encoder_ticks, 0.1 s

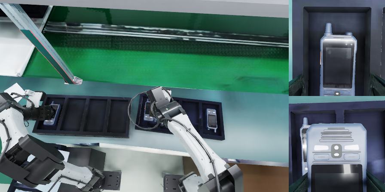R joints 29 91 74 -53 13 32, 329 -70 142, 41 -4 -91, -9 -100 0, 54. L joints 52 107 87 -54 18 47, 297 500 111, 40 1 -92, 4 -100 1, 73. Camera 76 11 837, 42 0 -91, 5 -100 2
2380,3078,2887,1444,2199,2411,54,2636,3270,3036,1434,2255,2578,73

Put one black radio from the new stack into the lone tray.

2214,3009,2809,1485,2132,2225,13,2636,3270,3036,1434,2255,2578,73
